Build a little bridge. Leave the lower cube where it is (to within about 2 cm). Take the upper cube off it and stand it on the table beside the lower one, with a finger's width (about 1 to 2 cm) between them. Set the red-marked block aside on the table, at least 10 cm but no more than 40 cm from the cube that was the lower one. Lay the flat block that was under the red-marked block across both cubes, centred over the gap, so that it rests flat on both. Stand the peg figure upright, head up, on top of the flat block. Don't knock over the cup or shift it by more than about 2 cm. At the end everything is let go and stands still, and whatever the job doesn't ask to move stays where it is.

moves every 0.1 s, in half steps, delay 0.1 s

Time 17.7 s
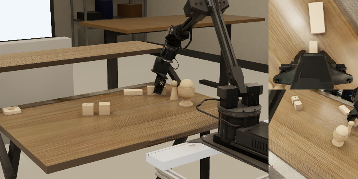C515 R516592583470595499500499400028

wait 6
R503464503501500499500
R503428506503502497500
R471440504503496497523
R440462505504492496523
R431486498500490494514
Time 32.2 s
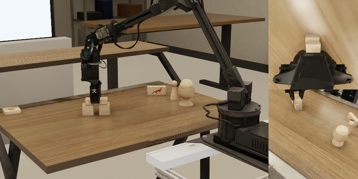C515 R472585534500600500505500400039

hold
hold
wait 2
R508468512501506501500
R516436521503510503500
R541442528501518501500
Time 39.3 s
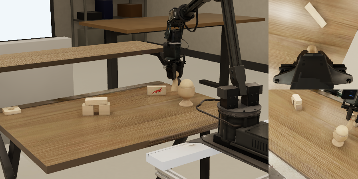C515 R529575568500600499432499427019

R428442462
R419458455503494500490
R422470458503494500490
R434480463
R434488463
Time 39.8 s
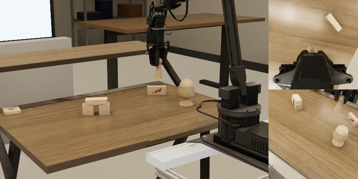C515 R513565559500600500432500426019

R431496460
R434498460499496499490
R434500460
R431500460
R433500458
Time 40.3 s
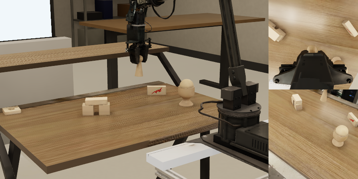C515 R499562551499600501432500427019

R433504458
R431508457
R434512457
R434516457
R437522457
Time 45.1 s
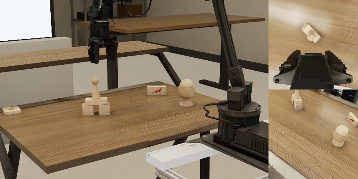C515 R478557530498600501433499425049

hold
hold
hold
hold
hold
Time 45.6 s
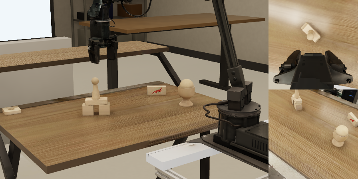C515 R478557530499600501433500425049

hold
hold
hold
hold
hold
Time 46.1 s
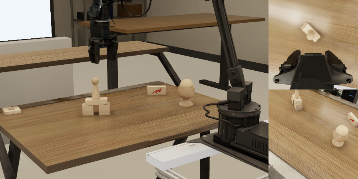C515 R478557530499600501433500425049

done
